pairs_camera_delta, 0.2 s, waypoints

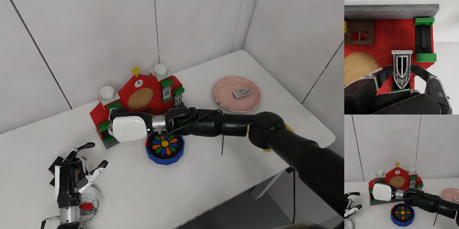R -176 18 810, -47 -33 82, -85 42 -32, 30, tips -8 124 177, -7 176 178, -9 118 108, -35 125 113, -59 129 105. L -206 110 667, 79 -58 19, -61 -77 17, 48, tips 9 114 182, 9 185 180, 12 122 112, 39 125 116, 64 129 106. Camera 789, 0 -60 -80

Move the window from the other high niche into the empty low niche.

R: position x=+6 y=+8 z=-3 rotation rx=+0.3 ry=+0.0 rz=-0.2 grip=-20 index index_x=+0 index_y=+1 index_z=+0 | L: rotation rx=+0.0 ry=+0.0 rz=+0.0 grip=+5 thumb thumb_x=+0 thumb_y=+0 thumb_z=+0 index index_x=+0 index_y=-1 index_z=+0
